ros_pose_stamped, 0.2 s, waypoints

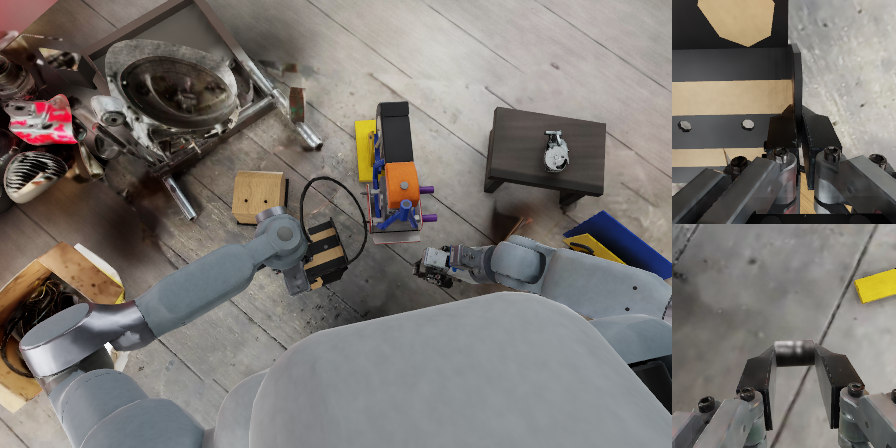R 223 -195 82, 19 46 -87, 92 -39 0, 25. L 291 88 112, 2 -1 -100, -14 99 -1, 4. Camera 102 32 1203, 24 -5 -97, -22 -98 0
right_pose: {position: {x: 0.2230, y: -0.1953, z: 0.0825}, orientation: {x: -0.806, y: -0.534, z: -0.214, w: 0.141}}
right_gripper: {position: 0.0248}
left_pose: {position: {x: 0.2910, y: 0.0883, z: 0.1118}, orientation: {x: -0.072, y: 0.997, z: -0.006, w: 0.012}}
left_gripper: {position: 0.0040}

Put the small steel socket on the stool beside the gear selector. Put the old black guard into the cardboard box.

right_pose: {position: {x: 0.2305, y: -0.2213, z: 0.0942}, orientation: {x: -0.806, y: -0.534, z: -0.213, w: 0.137}}
right_gripper: {position: 0.0000}
left_pose: {position: {x: 0.2918, y: 0.0984, z: 0.1305}, orientation: {x: -0.111, y: 0.994, z: -0.010, w: 0.012}}
left_gripper: {position: 0.0000}
